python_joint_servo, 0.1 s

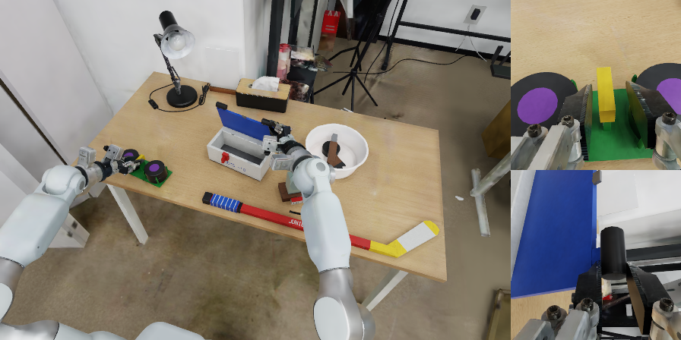R joints -102 -69 78 58 65 7 -26, 767 -24 225, 79 57 -23, 33 -7 94, 20. L joints 62 52 -21 -86 -131 29 24, 600 434 79, 82 -16 -56, -20 -98 -1, 26. Camera 30 -184 952, 58 17 -79, 28 -96 0
right.servo_j([-1.783, -1.210, 1.365, 1.008, 1.128, 0.123, -0.448])
right.gripper.move(0.020)
left.servo_j([1.089, 0.911, -0.366, -1.508, -2.285, 0.498, 0.412])
left.gripper.move(0.026)

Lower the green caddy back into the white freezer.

right.gripper.move(0.000)
left.servo_j([1.116, 0.931, -0.351, -1.500, -2.312, 0.471, 0.423])
